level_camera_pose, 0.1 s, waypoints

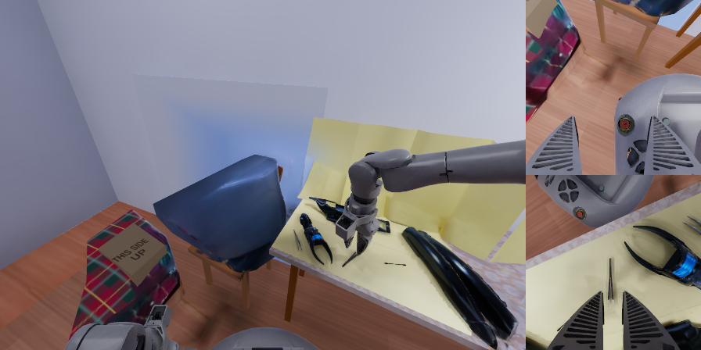R 321 577 505, 16 98 12, -61 0 79, 32. L -260 793 285, 0 95 32, 100 0 1, 119. Base. Camera 627, 1 50 87, 100 -1 0
R580644376516598512439500579032 L435698321500595532600500501119 B500500500

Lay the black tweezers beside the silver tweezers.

R580644376516598512439500579033 L435698321500595533600499501119
